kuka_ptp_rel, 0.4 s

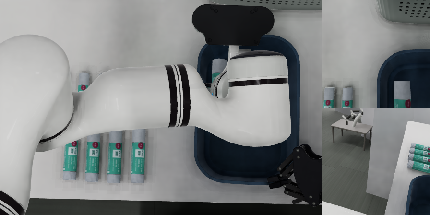R joints 9 98 -115 -68 -81 -74 59, 175 -82 64, -15 81 -57, 95 28 14, 2. L joints -83 -117 144 64 122 82 -263, 310 5 78, 19 13 -97, -3 -99 -14, 22. Camera 140 -2 903, 18 12 -98, 2 -99 -12

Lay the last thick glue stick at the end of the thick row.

R: GRIP(0.0)
L: PTP_REL {A1 7.36, A2 9.63, A3 1.42, A4 27.92, A5 1.03, A6 7.97, A7 -13.36}
L: GRIP(0.0)
